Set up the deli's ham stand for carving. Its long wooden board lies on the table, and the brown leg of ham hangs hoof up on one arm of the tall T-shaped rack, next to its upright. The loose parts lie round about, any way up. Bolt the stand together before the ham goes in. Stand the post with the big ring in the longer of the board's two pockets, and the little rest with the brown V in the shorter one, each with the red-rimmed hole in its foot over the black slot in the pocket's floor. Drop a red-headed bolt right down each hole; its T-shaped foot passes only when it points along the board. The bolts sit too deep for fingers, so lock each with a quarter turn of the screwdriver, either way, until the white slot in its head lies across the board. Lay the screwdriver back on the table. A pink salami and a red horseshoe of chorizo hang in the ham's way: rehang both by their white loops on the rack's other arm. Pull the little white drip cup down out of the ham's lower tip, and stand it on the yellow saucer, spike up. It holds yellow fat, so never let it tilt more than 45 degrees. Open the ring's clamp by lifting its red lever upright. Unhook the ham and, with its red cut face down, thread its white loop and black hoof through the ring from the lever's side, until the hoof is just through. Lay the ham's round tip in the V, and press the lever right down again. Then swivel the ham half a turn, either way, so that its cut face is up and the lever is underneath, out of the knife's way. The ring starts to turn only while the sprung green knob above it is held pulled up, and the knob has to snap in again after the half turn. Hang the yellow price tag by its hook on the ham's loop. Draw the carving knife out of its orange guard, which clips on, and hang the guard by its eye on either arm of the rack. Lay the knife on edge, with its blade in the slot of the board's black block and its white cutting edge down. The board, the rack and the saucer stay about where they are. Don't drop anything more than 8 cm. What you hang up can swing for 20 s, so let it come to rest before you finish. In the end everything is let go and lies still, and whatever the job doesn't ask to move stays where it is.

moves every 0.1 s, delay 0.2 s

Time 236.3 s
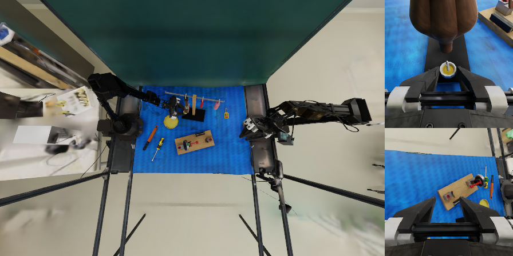C579 R564637263446569451417448518045 L486695317587547482479501402029

L466487472501506501490
L470492473501506501490
L475495479500504501490
L479500483500504502490
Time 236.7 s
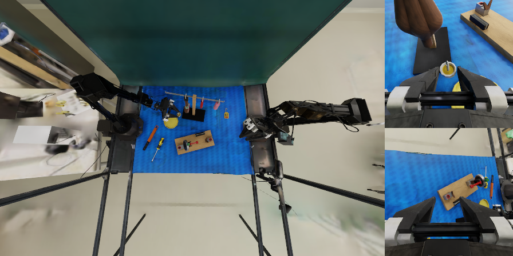C579 R564637263446569451417448518045 L475689308585546476471503404029

L482504485500503503490
L484505488500503503490
L486505489499503503490
L488505490499502503490
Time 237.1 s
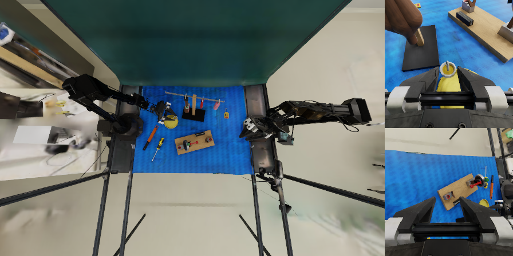C579 R564637263446569451417448518045 L470689303583548472466504406029

L489504492499501503490
L491503494
L491504493499501502490
L491505492499502503490
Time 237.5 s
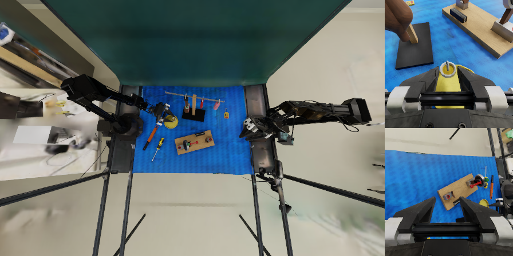C579 R564637263446569451417448518045 L468690301582549470464503407029

L490506491500502503490
L492505493
L494504496
L495503496
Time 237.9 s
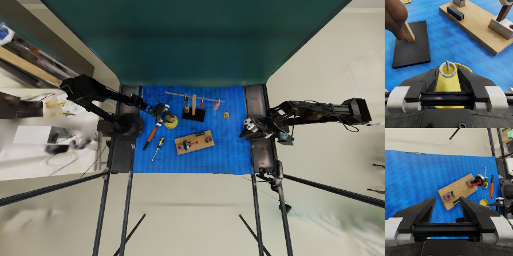C579 R564637263446569451417448518045 L467691300581550469462503407029

L495502496
L495503496
L495503497
L497502497
L498501498
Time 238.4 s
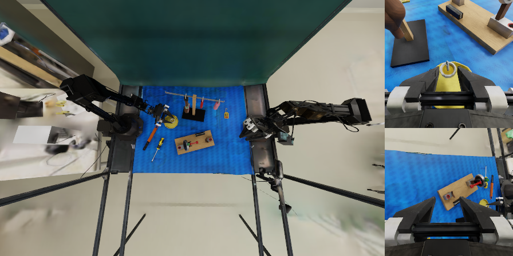C579 R564637263446569451417448518045 L466691299580551469462503407029

hold
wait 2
L498508499
L497516499
L496519499
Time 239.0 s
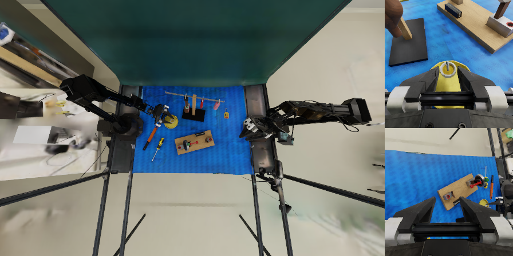C579 R564637263446569451417448518045 L465692299580551469462503408029

L497517499
L498513500
L499511501
L499507501
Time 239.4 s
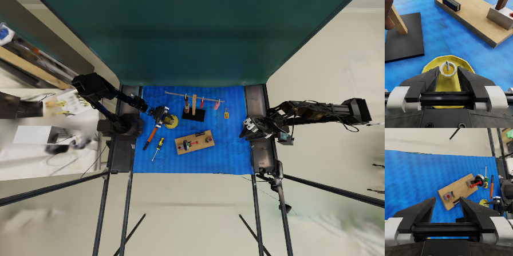C579 R564637263446569451417448518045 L465697298580551468461503408029

L499504501
L500501502
L500501502
L500501502
